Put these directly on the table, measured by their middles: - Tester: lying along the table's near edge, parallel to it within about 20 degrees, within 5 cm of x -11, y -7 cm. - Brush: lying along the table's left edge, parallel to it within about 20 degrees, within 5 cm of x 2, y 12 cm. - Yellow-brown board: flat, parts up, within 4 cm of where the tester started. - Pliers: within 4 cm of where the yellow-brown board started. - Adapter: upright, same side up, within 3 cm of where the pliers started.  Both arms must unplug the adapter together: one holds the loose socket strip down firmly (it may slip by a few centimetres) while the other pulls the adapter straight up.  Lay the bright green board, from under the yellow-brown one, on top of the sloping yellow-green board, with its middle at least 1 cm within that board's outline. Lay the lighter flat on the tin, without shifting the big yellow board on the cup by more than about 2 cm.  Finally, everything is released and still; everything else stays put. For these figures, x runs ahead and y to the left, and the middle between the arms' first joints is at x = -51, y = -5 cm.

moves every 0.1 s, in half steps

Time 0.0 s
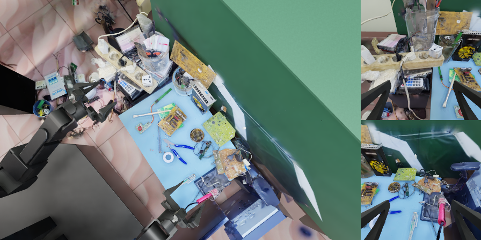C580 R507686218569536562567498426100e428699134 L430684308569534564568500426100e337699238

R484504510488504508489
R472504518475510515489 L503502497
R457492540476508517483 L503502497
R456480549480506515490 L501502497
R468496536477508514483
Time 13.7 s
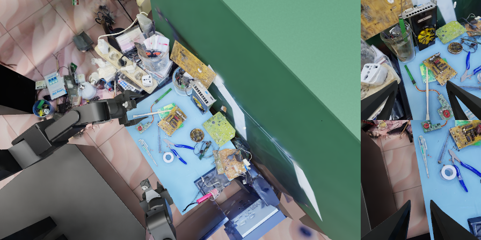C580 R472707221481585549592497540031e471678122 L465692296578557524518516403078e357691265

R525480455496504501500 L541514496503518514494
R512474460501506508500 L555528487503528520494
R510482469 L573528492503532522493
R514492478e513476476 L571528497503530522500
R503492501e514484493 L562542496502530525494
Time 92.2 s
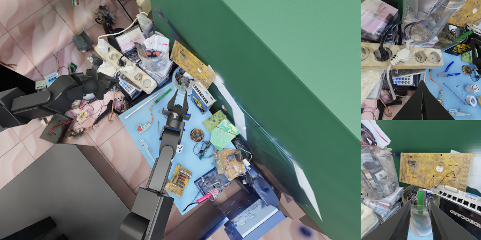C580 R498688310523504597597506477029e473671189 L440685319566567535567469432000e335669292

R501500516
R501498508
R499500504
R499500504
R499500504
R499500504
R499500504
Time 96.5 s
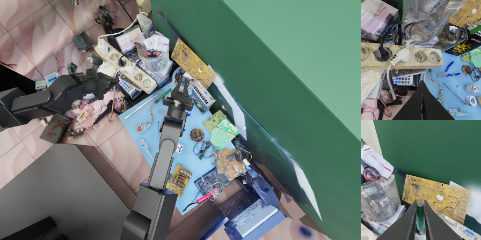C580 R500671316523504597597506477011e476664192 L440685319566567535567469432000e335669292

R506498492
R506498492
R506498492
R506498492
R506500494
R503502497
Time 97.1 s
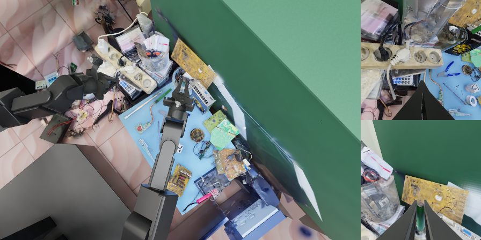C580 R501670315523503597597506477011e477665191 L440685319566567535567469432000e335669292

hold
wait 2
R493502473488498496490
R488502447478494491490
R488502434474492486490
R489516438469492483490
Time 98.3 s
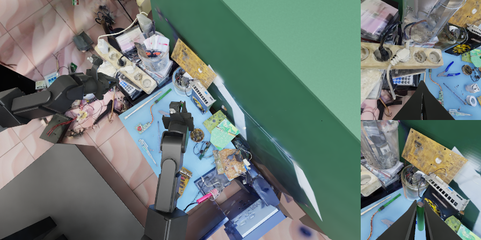C580 R499682297518546587598480491011e487661178 L440685319566567535567469432000e335669292

R521530482466494480490
R523540480464494483490
R528546476463496483490
R533544474462496481490
R532540476464496481490
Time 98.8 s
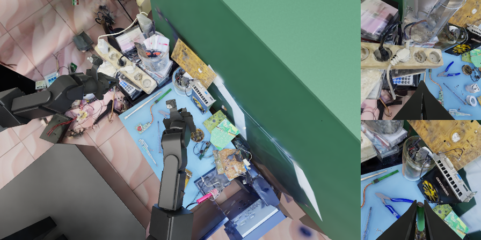C580 R501691292519569570594466507011e491654180 L440685319566567535567469432000e335669292

R533540478464496481490e503478522
R528542478464496483490e500480525
R525542481465498485490
R513538489464494483490
R511534494464492483490
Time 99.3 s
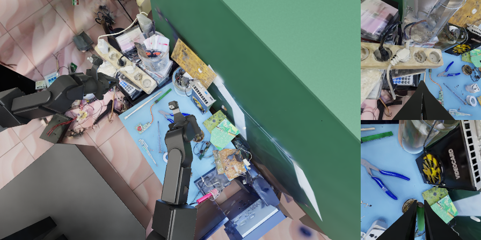C580 R506702285527584546587458525011e492649185 L440685319566567535567469432000e335669292

R511538490463494483490
R518540485463496483490
R518542483464494483490
R519546483464494483490
R519550483463494483490
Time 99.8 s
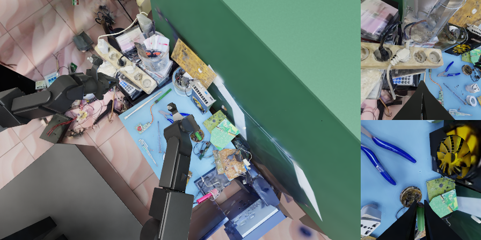C580 R509713280536591521579458545011e488644196 L440685319566567535567469432000e335669292

R517552488470498487490
R513546494482500489490
R512536492487500492490
R508534493492502496490
R504530499
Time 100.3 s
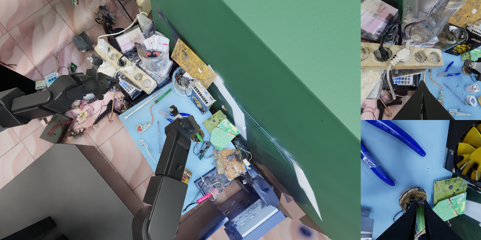C580 R511722278541591511576459550011e482643204 L440685319566567535567469432000e335669292

R500528500
R498524501
R495522498
R494524496
R492526496
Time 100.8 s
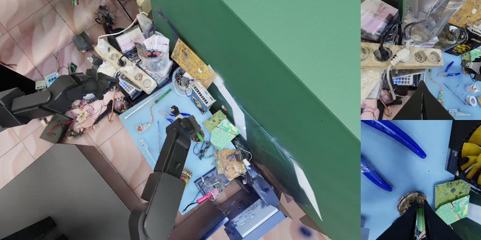C580 R512725278542590511576459550011e480644207 L440685319566567535567469432000e335669292

R492526496
R493518498
R495512498
R493510498497498499517
R494510500497498499517
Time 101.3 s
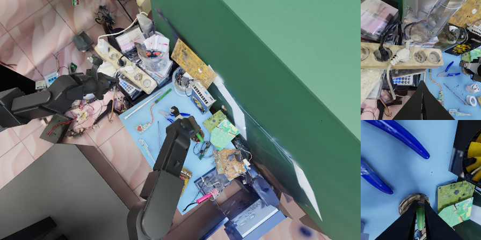C580 R512727278542590511576459550019e479644208 L440685319566567535567469432000e335669292

R494508500497498499514
R493508498
R493508498
R493508498
R493508498
R493506498
R493502498
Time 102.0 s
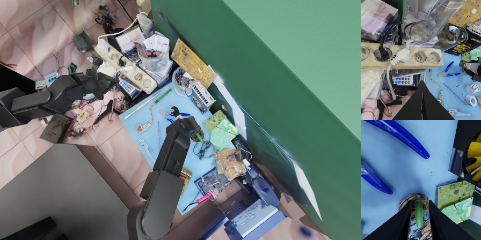C580 R512727278542590510576459550027e479644208 L440685319566567535567469432000e335669292

R493504498
R489504504
R491506503
R491506503
R494506500
R497506497
R496506499
R494506500
R496506499
R496506499
R495506498
R496504499
R494506500
R494506500
R496506499
R481484500 L489498493500500500516
R470462500 L479496488500500500516
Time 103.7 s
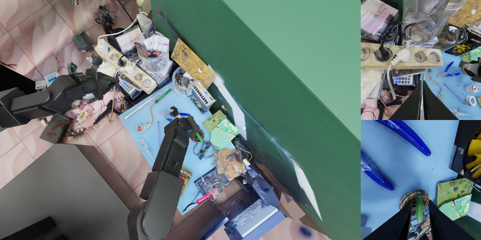C580 R511725277544589507575459551027e480644206 L439684318566566535567469432008e335668292

R454450497506496506506 L473494484500500500530
R454446484507498508506 L470500481498500501519
R464468487507496508500 L480500484500502500510
R464476476510496511515 L483498487500500500519
R460476457509500514515 L483500489498500501518
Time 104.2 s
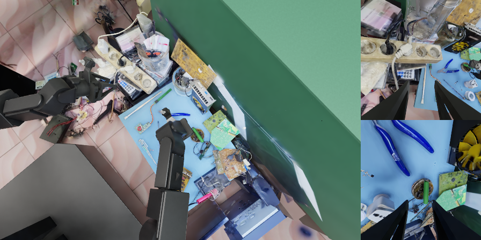C580 R504715274540591510577461550038e488646195 L435683316566566535567469432040e331668292

R463472441511498513509 L480500486500500500510
R478482461507498508500 L484502491
R470478468508498510516 L483502489498500501517
R461470461509500514516 L482498489498500501517
R458468445513498514509 L477498489500500500510
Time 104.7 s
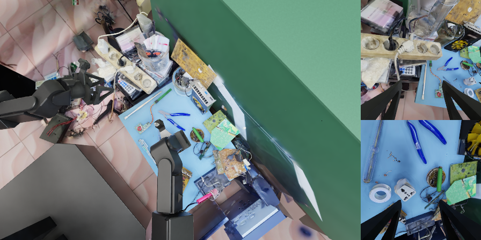C580 R496708261529594517582466547062e494651176 L431682314566566535567469432065e327668291

R483482457507500508500 L484502491
R480480460507498508515e517490452 L485504488498500501518
R467470459508500512515e520484447 L483500489498500501518
R465464440509496507509 L479498488500500500510
R484478459506498504500 L484502491
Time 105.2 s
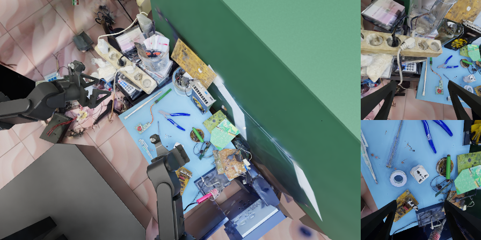C580 R491702250522595522585470544076e498650162 L428681312566566536567469432083e324667290

R472484461505498509515 L485502488498500501517
R469480460506500513515e512482456 L485500488498500501517
R472474457508498510509e517472450 L483500489500502500509
R489482455503498501500 L484504491
R488480479505498502500 L487504492
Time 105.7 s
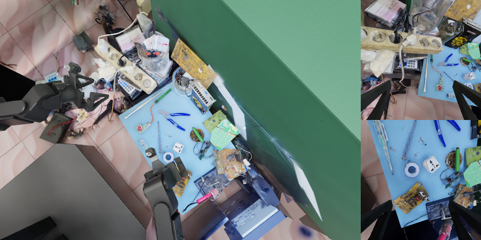C580 R487699239515596525587475542091e500647151 L425681311566566535567470432099e321667289

R482484485506496504509 L494502494
R488488483503500503509e511474483 L496502495
R492490482501502504505e512468485 L496504495
R496490482 L496504495
R495486491504498501500 L496504495
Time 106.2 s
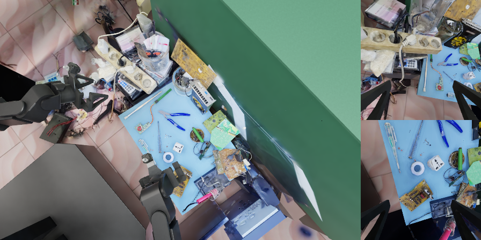C580 R483696235512595528588477542099e502643147 L425680310566566535566470432099e321666289

R492490490 L497506497
R494492487501500504500e509478489 L497506497
R497494491e508474493 L497506497
R504494492 L497504497
R502496499 L497504497
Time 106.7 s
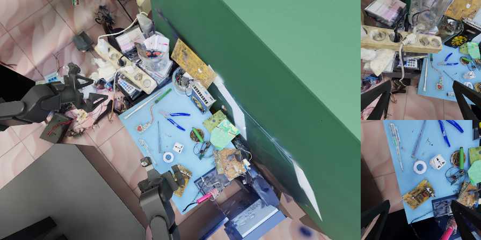C580 R482695233510595529588478541099e503640145 L425681310566566535567470432099e321666289

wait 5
R503496501
hold
hold
hold
hold
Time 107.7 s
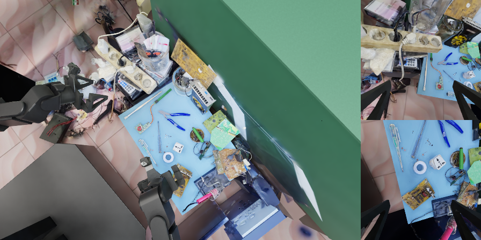C580 R482694233510595529588478542099e503640145 L424681310566566535566469432099e321667289

hold
hold
hold
hold
hold
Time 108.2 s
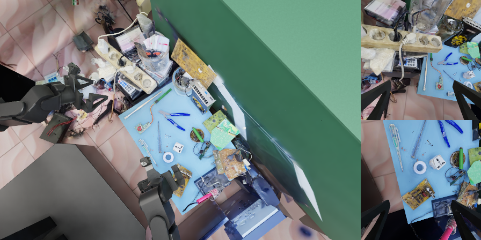C580 R482694233510595529588478542099e503640145 L424681310566566535566469432099e321667289

done
